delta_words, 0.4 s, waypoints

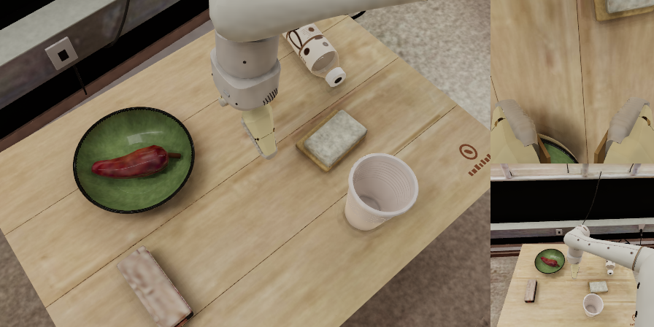R 3 602 378, 0 100 0, 55 0 -83, 107. Camera 704, 1 89 46, 100 -1 0

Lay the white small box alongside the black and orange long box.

R right 164 down 33 away 28 ccw 9 open 1
